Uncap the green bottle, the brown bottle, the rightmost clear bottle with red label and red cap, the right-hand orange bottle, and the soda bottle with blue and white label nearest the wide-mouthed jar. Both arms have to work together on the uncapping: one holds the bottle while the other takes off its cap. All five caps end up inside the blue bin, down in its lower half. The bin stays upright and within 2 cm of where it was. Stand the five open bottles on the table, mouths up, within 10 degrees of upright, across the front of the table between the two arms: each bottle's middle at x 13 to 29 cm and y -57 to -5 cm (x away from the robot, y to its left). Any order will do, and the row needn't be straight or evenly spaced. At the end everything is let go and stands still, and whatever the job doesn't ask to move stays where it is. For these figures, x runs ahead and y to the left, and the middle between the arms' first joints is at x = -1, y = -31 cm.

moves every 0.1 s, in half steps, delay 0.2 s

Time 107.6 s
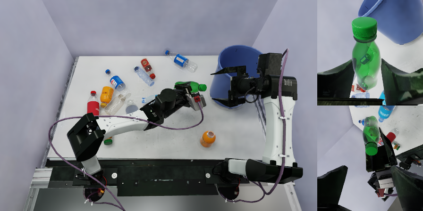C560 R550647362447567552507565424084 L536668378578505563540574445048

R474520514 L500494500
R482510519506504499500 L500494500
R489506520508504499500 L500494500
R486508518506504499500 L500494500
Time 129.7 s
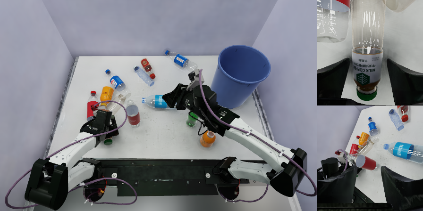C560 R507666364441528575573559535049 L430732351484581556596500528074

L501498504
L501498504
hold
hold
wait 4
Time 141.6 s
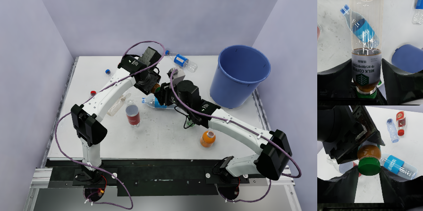C560 R498672374440529575580528553041 L491679386505588547562460568052

R504496499538482454490
R504496499564470422490
R504498499582462397490
R501500496596454381490 L495504495
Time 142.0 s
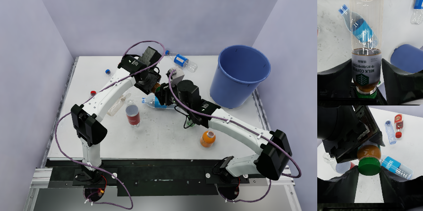C560 R499672375440528575580513559041 L492679387506587549561458567052

R501500496601452374490 L493504495
R503498495603450372490 L495502497
R505498495603450374490 L498502498
R507498491600452379490 L498502498
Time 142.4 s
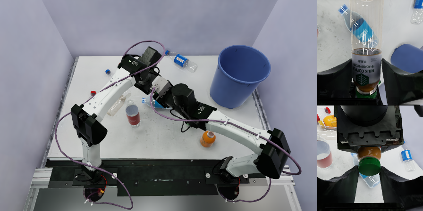C560 R499672375440529575554446564041 L492679386506588548561459567052

R508498489596452383490 L496502499
R512496484588458394490 L496502499
R515496480581460403490
R522492471566468424490
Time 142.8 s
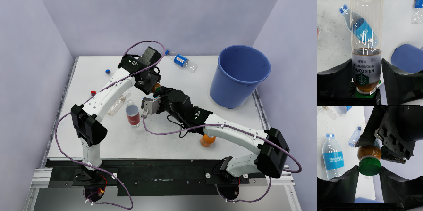C560 R499671375440530574498407537041 L492679386505588548562459568052

R529492463552476440490
R536488454533484463490
R541488448519492477490
R530500457506494487490
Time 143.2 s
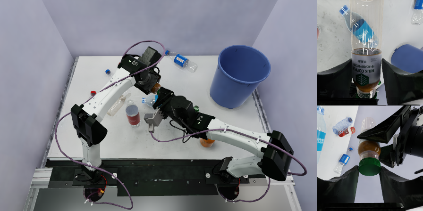C560 R502668372440529574465407507041 L492679386505588548562460568052

R522522471498498488490
R514544484494498487490
R508554489492500485490
R508552487492498487490
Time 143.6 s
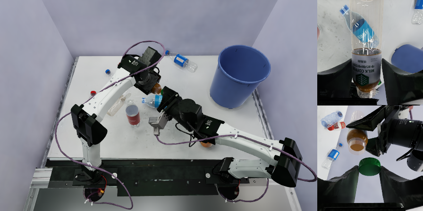C560 R505661368439523575465406500041 L491679386505588548562460568052

R508552489490498489490
R506552487490498489490
R506550487490498489490
R506550487490498489490
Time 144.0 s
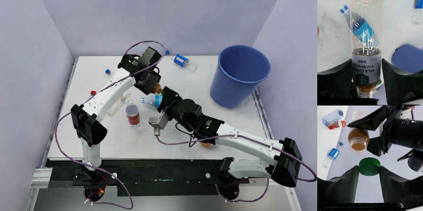C560 R505662368439524576464407500041 L492679386505588548562460567052

R506548487490498489490
R506548487490498489490
R506548487490498489490
R506548487490498489490
R506546487493498491490
R506546487493498491490
R506546487493498491490
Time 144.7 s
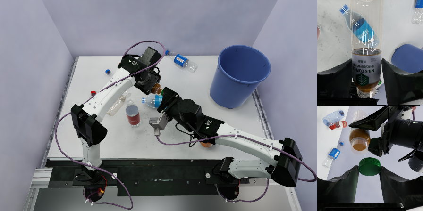C560 R505662368439525575463407501041 L492679386505588548562460567052

R504544487493498491490
R504542487493498491490
R504542487493498491490
R504542487493498491490
R504542487493498491490
R504542487493498491490
R505540489493498493490
R505528493493498495490
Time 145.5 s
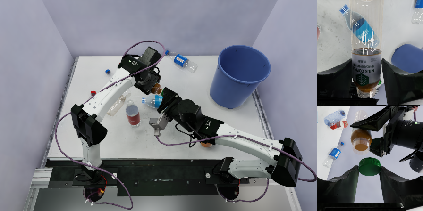C560 R505664367439526575461408501041 L492679386505588548562460567052

R505510495
R504500497
R502496498
R502496498
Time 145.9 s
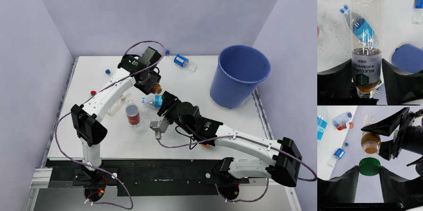C560 R506668367440530574458409503041 L492679386505588548562460567052

R502496498
R523490505495506505490 L492490501502498498490
R546484512489514508490 L482480503501498496490
R586474538475532512490 L458452502505494489490
R618462562466548517490 L436426501507492481490
R632450590455562523490 L408400491512490474490
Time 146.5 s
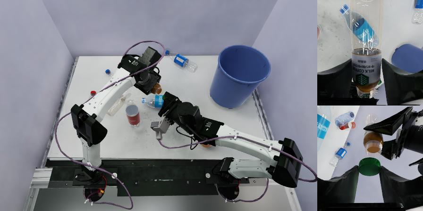C560 R510669367443534575457410508041 L491679386506588547562460568052

R632450600447566528490 L396388477514490472490
R623472599439568529490 L399404456510494472490
R618500592431568528490 L412426450506496473490
R622506573432570534490 L421462443499498476490
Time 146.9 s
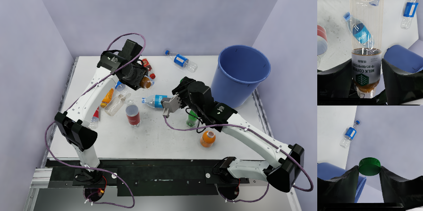C560 R531658385467542585477410536041 L476663385513583554550448569052

R627498556437572539490 L427482440495500477490
R633482541449572550490 L434498435495502477490
R632470532456572557490 L437504430495504477490
R633476525465572564490 L443518423494502475490
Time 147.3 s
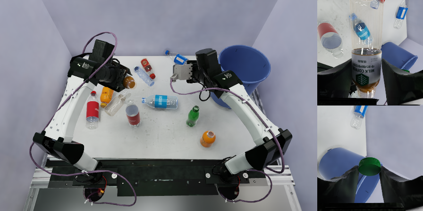C560 R551655400490561579509422561041 L461659376519582554541444571052

R629484524469574567490 L446528421494502471490
R628526520468570561490 L455556410483500464490
R622556523466566555490 L464572404474498457490
R605604515457554553490 L488590405462500447490
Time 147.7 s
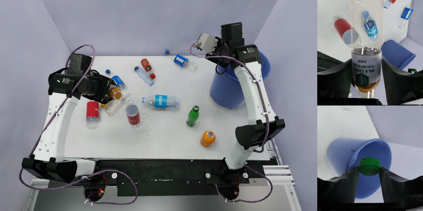C560 R574648408503567574552436556041 L449664363525583550531444577052

R591628511453546553490 L510600404451502440490
R574646497455538555490 L537604408439502430490
R563644487460536556490 L552598412434502421490
R553638474467534549490 L560586423431498417490
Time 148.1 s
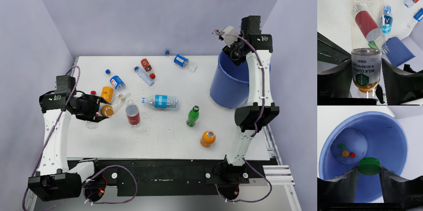C560 R593666412506582557578461548041 L445681348541585533515458590052

R548642471470534543490 L559576435431492415490
R534648473470522533490 L550562456445490425490
R525642474475512524490 L541552474458486435490
R512630486479496511490 L528540496479488454490
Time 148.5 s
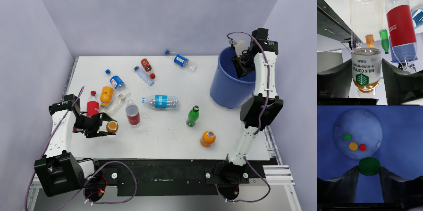C560 R604689406499592538591485539041 L451698337568574504504491600052

R505626491479484505490 L519536507493490469490
R502612498482476503490 L512528512501492478490
R506604499482472501490 L510522511502492484490
R507588495484474502490 L509516507500494484490
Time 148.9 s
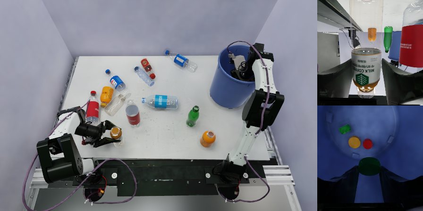C560 R606708403496596526591493542041 L454707335576564500500500600052

R509574495486478504490 L509510505498494486490
R509558493488484504490 L508504503496494484490
R507546491489486506490 L508504501494494487490
R501532490491490505490 L506504499494494489490
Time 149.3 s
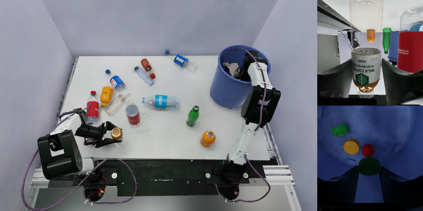C560 R607719403494598519585495552041 L454709336578563502500498600052

R500524488493494505490 L506504497495496491490
R498514488495498505490 L505504495495496493490
R498512488495500505490 L503504495493496493490
R498510486495500505490 L503504495493496493490
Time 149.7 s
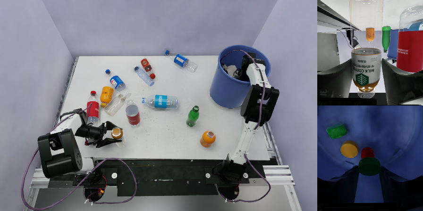C560 R607722403493598518583496555041 L454709336579562502499498600052

R498510486495500505490 L503504495493496493490
R498510486493500505490 L503504495493496493490
R498508486493500507490 L503504495493496493490
R500508486495500505490 L503504495493496493490
